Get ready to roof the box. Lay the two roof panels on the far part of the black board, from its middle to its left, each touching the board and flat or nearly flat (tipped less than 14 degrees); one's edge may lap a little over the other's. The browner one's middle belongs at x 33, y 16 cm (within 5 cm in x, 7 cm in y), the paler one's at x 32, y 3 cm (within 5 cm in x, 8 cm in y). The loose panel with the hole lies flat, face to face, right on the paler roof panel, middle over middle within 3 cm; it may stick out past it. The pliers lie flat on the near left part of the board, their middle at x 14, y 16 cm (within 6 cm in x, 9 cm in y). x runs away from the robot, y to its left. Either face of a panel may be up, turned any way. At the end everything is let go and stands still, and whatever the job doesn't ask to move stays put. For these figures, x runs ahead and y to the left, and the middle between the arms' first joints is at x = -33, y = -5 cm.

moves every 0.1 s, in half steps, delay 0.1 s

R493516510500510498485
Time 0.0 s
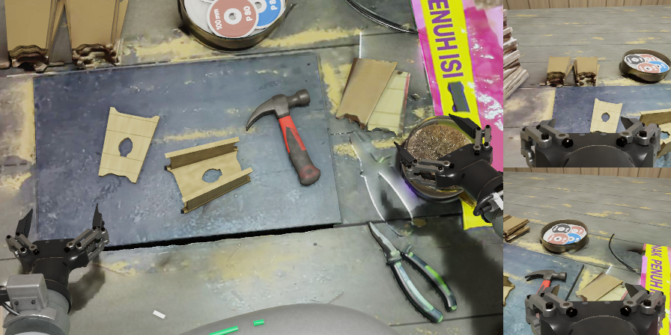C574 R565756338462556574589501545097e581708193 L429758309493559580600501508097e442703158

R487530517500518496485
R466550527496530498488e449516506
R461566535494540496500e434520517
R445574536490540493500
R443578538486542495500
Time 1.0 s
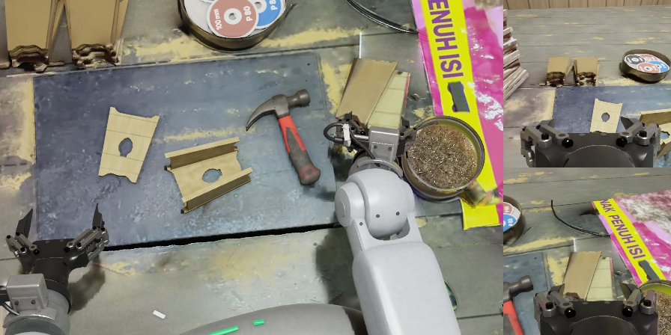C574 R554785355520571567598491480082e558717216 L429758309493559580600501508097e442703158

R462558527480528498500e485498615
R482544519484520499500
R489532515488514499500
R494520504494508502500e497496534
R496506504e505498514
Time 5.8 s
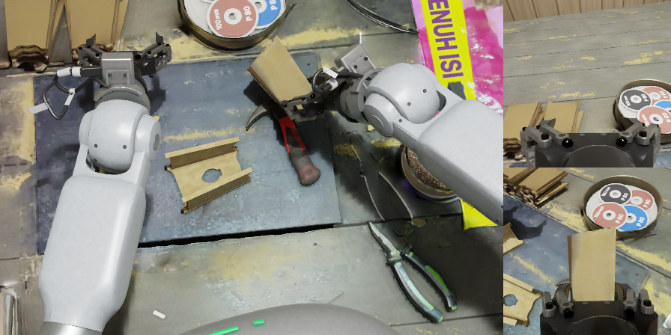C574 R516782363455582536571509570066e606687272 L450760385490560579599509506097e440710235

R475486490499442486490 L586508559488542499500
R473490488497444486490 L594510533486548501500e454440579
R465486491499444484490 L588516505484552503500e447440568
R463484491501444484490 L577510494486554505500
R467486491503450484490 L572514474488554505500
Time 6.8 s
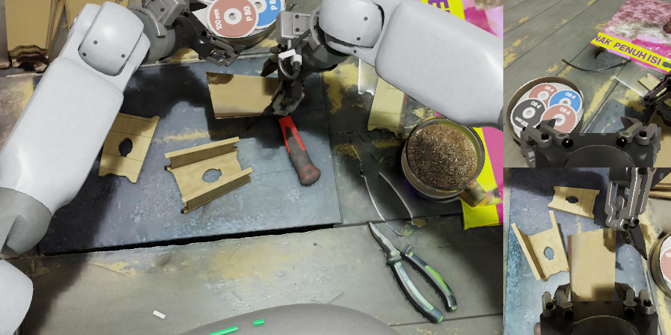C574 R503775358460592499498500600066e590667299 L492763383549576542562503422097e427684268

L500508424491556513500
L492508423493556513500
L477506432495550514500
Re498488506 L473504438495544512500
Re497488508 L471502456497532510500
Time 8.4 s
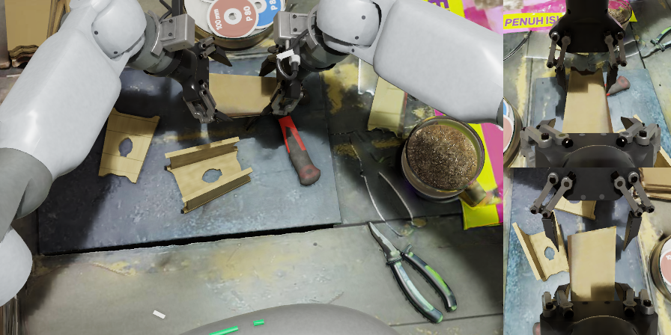C574 R503775358460592499497500600066e590665300 L493771358551586502502501400097e430674277

L508524501
L500514500500498500460
L500506498500498500460
L498502500500500500469
L500500500500500500482
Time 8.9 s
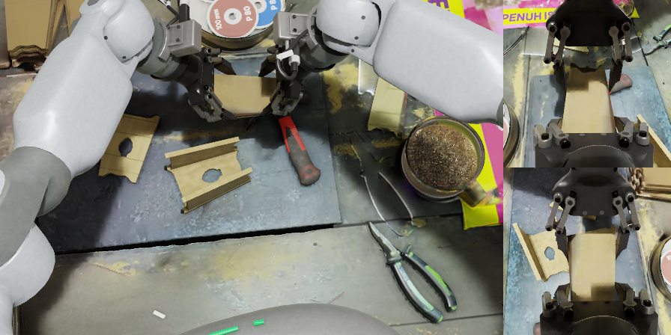C574 R503775358460592499497500600066e590665300 L495776358551586501502501400075e435675277

L500500500500500500482
L500500500500500500482
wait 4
R500500502500500500523
R500500502500500500523
R500500500500500500519
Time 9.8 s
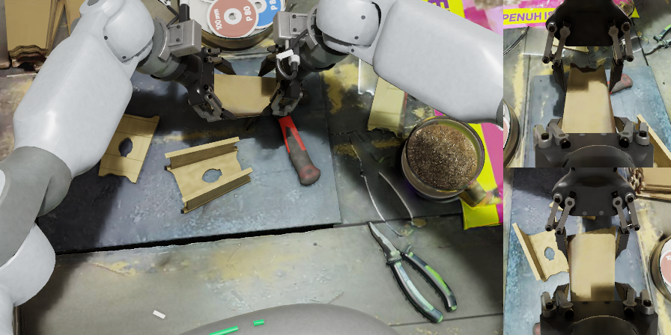C574 R503775358460592499497500600076e590665300 L495776358551586501502501400075e435675277

R502500498500500498506
hold
hold
R502504498
R516490501
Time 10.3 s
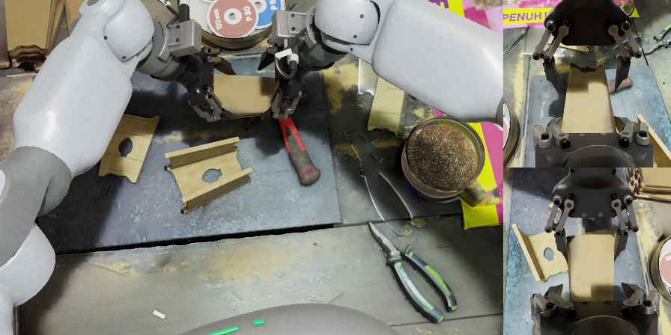C574 R503774359460592499497499600088e590665300 L495776358551586501502501400075e435675277

R530474504
R567480517500486494500 L497506512500488498490
R594496525501472488500 L492510525502476494490
R610518533504462480500 L480514547504458494490
R608532534506454478500 L471512562504448496490
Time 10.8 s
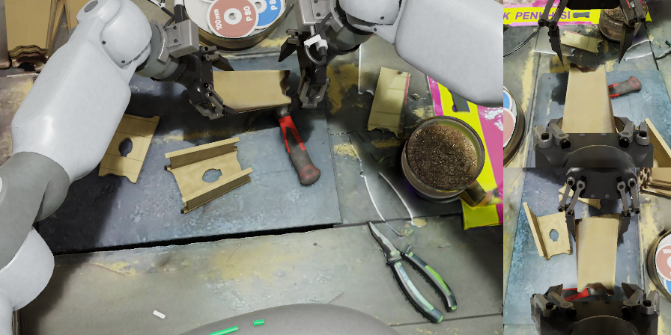C574 R516771362465594494482499598088e591661301 L493777362552585509514502401075e434677276

R596542532506450478500 L467508564504444494490
R592546531508450479500 L461506565504444494490
R588548531510450479500e463518505 L445508558504442496490
R586548529512450481500e470520502 L442504556504442498490
R578550524513452485500 L434504547504444498490
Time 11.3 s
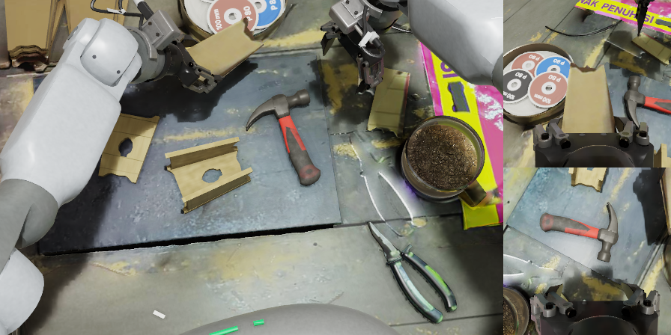C574 R539781370487599491439499579088e583660305 L481780379541583538561505421075e430683270

R582550524515450483500 L430504545504444498490
R585552521515448485500 L421506534502444498490
R581552520515448487500 L418506526500444498490
R577548518515454489500 L418506518502444498490
R571544514515460491500 L417506510502444498490
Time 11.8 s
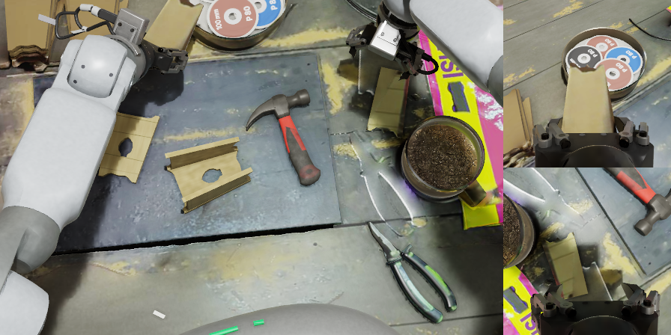C574 R558792378499600504409498542088e581663305 L460783388516582555592507462075e431690263

R558534508511470493500 L418510498500444496490e504518480
R546526502506480494500 L416508491500444496490e503514486
R524514500502490496500 L411508481500446500490
R514508495 L416512471500444498490
R506504496 L427512464500444496490
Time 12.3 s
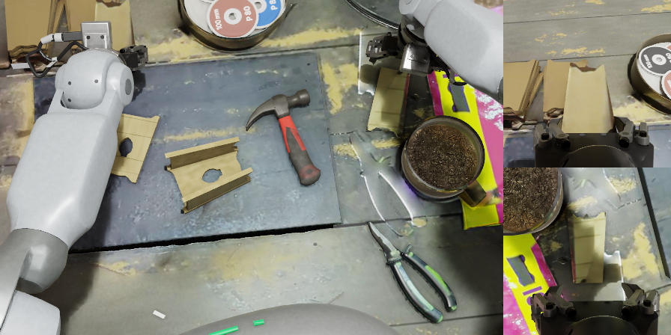C574 R567798380502599512403499523088e582664303 L437786386487581557599507512075e433696258

R502504496 L427514458498444496490e511512487
R502504496 L432518447498444496490e505510488
R502504494 L432518441498446498490
R502504494 L447530432498446494490
R504504496 L461536431499446490490
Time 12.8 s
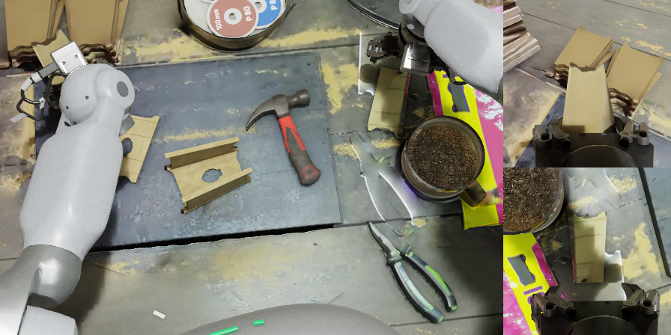C574 R567798380502599512403499523088e582664304 L419790372463582543580505559075e438700254

R506504496 L482554442499462490490
R504504496 L495566458499476492490e506496506
R502504494 L508560477498492494490e499488516
R502504494 L504544494498504500490
R502504496 L500528502
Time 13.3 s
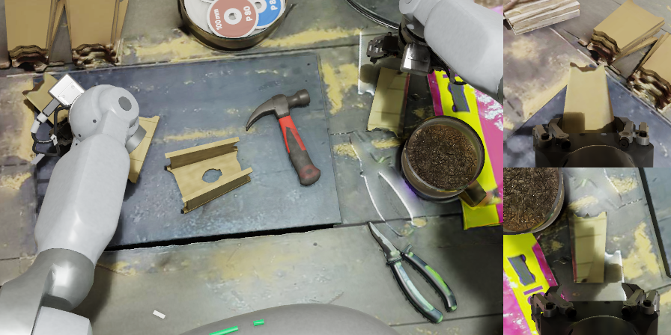C574 R567798380502599512403499523088e582664304 L417804362460585534565500576075e441701254

R506504496 L498524500
R506504496e496494504 L496512502500500500516
R504504496e496494504 L496502502500500500516
R504500500 L498496502500500500513
L498496502
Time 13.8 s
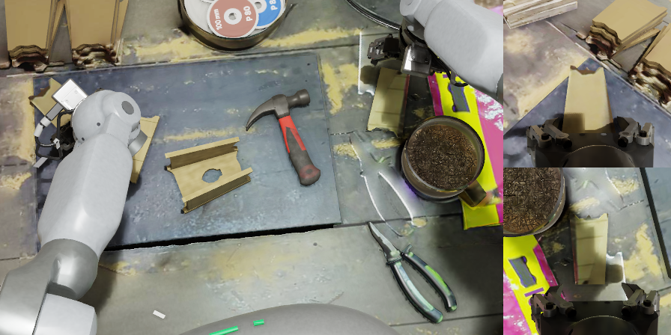C574 R568799380502599512403500523088e582663304 L417808362461586534565500576088e443699257

L498498504
hold
hold
L500496502
L500496504
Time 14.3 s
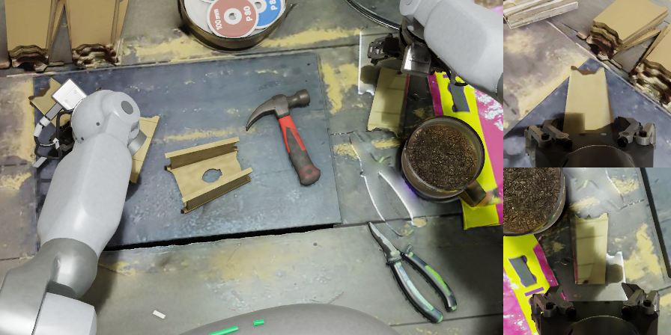C574 R568799380502599512403500523088e582663304 L417808362461586534565500576089e443698257

hold
hold
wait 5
R497520486 L496482502500500502500
R496538472 L494462506500500504500
R495556461 L514454529498518504508
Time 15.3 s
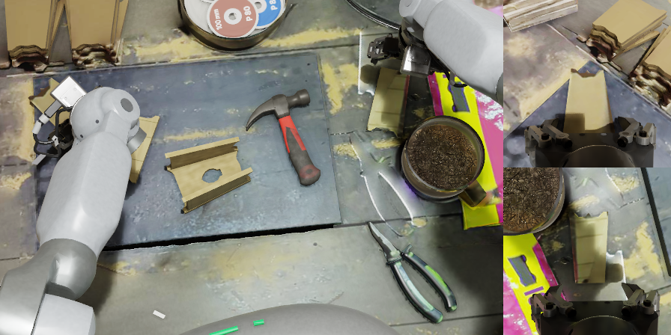C574 R568800379503599513403500523088e581664304 L416805362460585533565501576089e442698257

R495560467 L534458547496536504508
R497548482 L546468550494548504506
R501538490 L553478544490554503500e470476524
R502526498 L554488530488556503500e466472523
R502522498 L550492524488558505500
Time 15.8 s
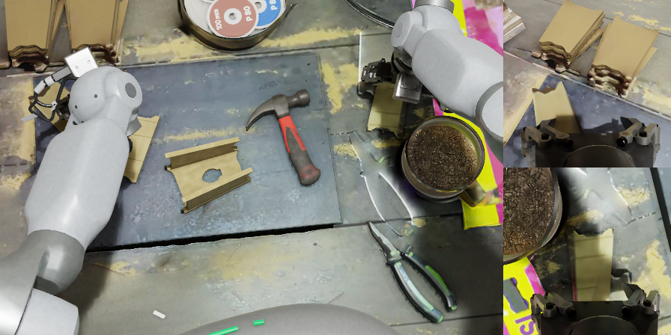C574 R567812374502599512403499523088e577672301 L428798372473587540588506546096e437696259

R500514498500502500460 L548498508486558505500
R502506496500502500460 L544496503486556505500
R502502498500500500466 L537496495487556507500
R502502498498500500485 L535496487487556507500
R502502498498500500485 L524498474485558509500
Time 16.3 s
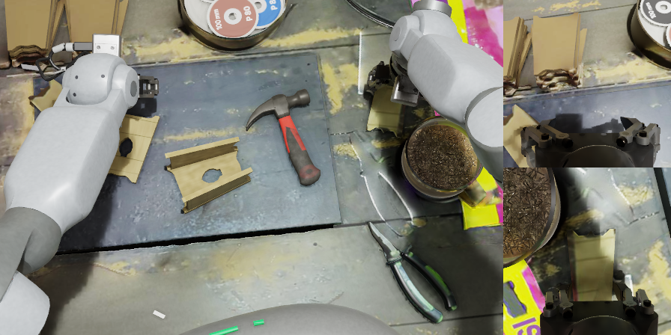C574 R567814374502599512403500523060e574674300 L441797373492592538599511496096e429687265

R500502498500500500485 L517494467485558511500
R498486494 L495490433481544509500
R498468494 L479486404478532504500
R488444499500508502490 L465488381476522502500
R474434496500514502490 L472494367474514498500
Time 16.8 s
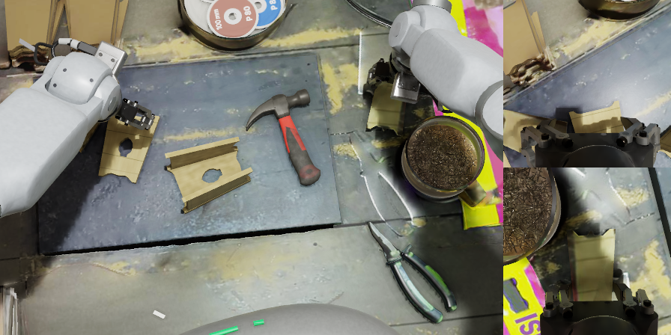C574 R566809374503599512403500524060e578670302 L441795358500597524590510458096e414668272

R466444493500514502490 L478496376476512500500
R471460492498512502490 L480496390478510500500e468438503
R485482493498506502490 L488496419484508499500
R496492500 L487498441490506499500
R504500498 L495500467
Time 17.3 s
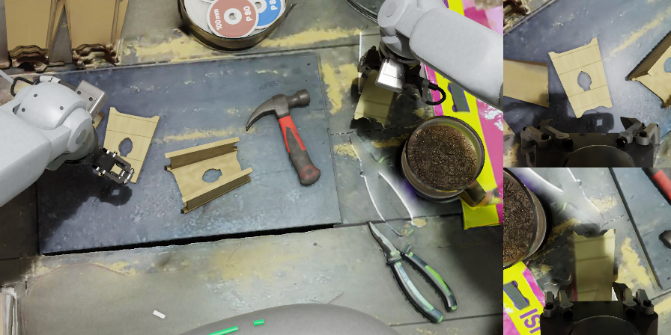C574 R560799373503599511406500533060e585662304 L435793333502600507587501450096e403654272

L501500488e504486506
Le507488509
hold
hold
hold
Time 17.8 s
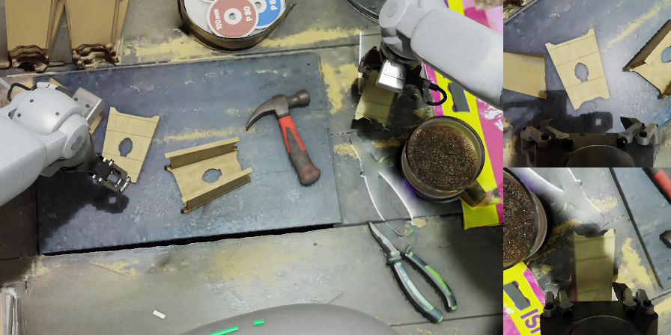C574 R561799373503599511406499533060e585662304 L435793330502600505586501449096e404652273

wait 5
R483492493494510504490 L509518515504498496500
R465486485487520507490 L520536530508498495500
R437478479483532513490 L519550534504500498500
R418474476479540518490 L515552537498500504500e582538534
R406474477478544520490 L505546533496498506500e582532534
R405474481480546521490 L492538525495500508500
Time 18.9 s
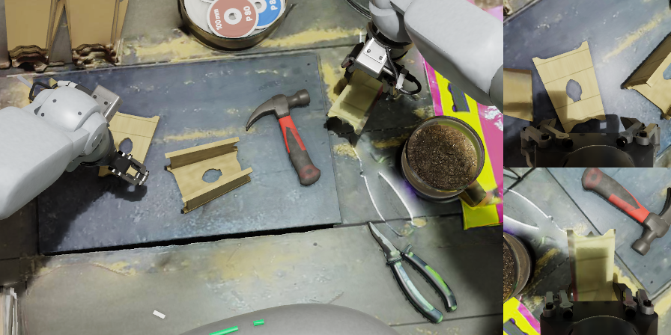C574 R548794368494600497418497557060e582663304 L442803336505600506586499449096e413659277

R403476484484546523490 L483530513
R405478487486548521490 L487522507
R405480489488550521490 L488512503500498502468
R400482490490550521490e507528485 L494504502500500502468
R404484497492550521490e512532481 L496500502500500502476
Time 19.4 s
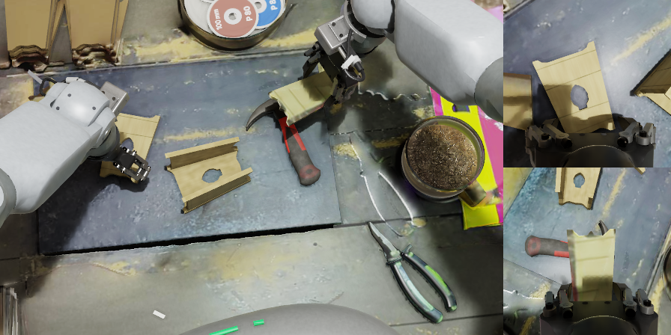C574 R525789365473596492452494588060e580666303 L441809338503600504587500450085e422665279

R406484501494552522490 L496502500500500500484e509490509
R407486507496554520490 L496502500500500500485e511490509
R409492503497554518490 L494502500500502502485
R413498505497554514490 L492486499502500500490
R413500507499554512490 L490470497
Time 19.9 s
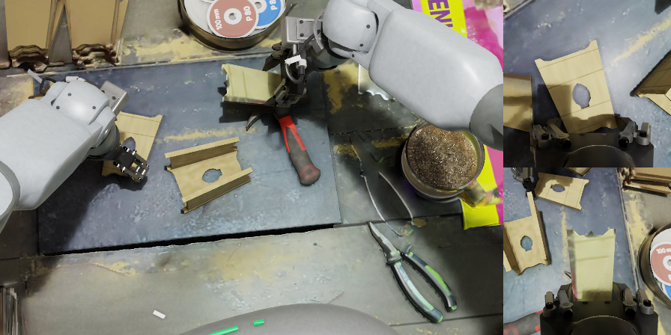C574 R503787367458590507502493600060e582675298 L441808339503600504586500450080e422662280

R409506505499556510490 L468452498508500495490
R408512501497556508490 L452446496515500491490
R402530494494552502490 L432450497504500498490
R395544488490548499490 L440456501494500504490e487454507
R405556481486536497490 L455462517492500505490e517466519
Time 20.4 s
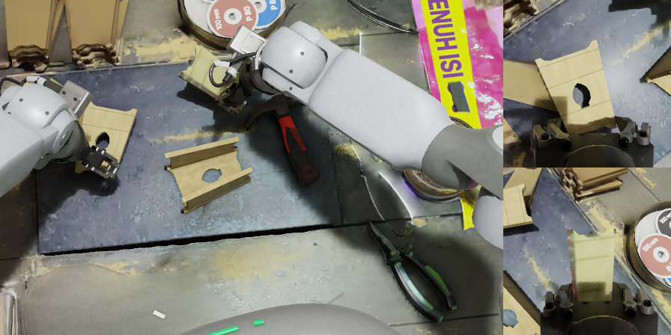C574 R485792370464589526551495586060e571687292 L431797338506599509587499450080e410652278

R433564483487522491490e373496508 L454470521491500509490
R464556493491514491490 L477486512496500506490
R475546492494508496490 L487494509
R486534497 L492500501
R492530493498502498490 L492500501e513490509
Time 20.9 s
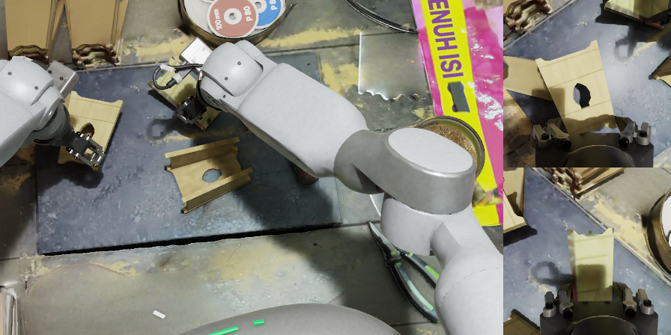C574 R473804368472593525565499576061e547687292 L425793340503600504587500450080e413647280

R499518492498502498518 L494500502e513490509
R499510492498500500518 L492496503
R498504494498500500515 L496496504
R498502496500500500505 L496498504
R494500498 L496500502
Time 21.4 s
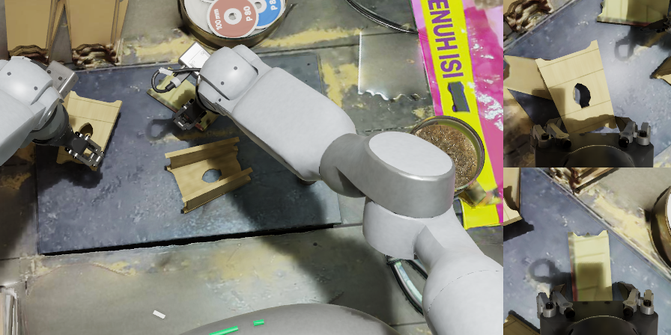C574 R473807367473593524566499576077e543688291 L425793340502600504586500450080e415646281

R496502496 L496500502
L496500502
L496500502
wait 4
R502482506506500506500
R503462514511500515500
R527440516522504526513
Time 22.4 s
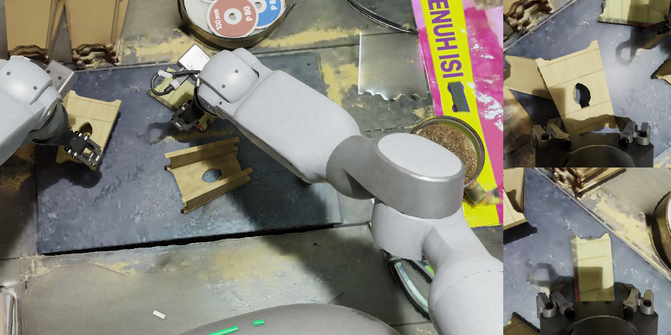C574 R472805368470592527565499576077e549689290 L424793340502600505587500450080e415646281

R547424514530508532513
R585426485526508530509e692512451
R605426470522508526500e683496440
R621448445515508515500
R624468429507508509500
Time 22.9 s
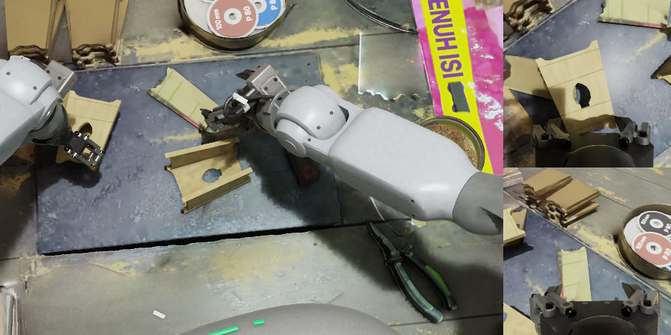C574 R488789365453574547571500571089e588692280 L424793340502600505587500450079e415646281

R618480423502506502500
R620492421498506496500
R615502413492506493500
R611510410491506491500
R607514410489506489500
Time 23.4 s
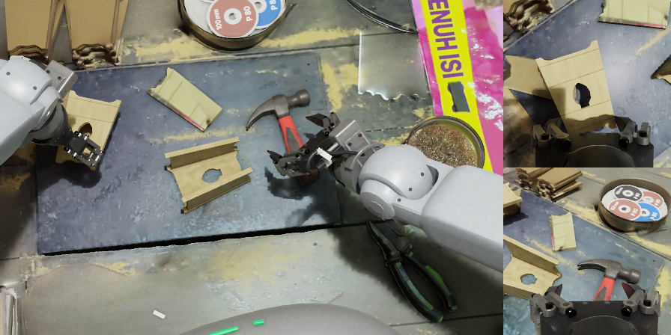C574 R517787344456576549575500566089e615685264 L424793340502600505587500450079e415646281

R604518406487504487500e560460447
R602520404483504485500e552458450
R600520405483504485500
R596516407483504485500
R596520399481504484500
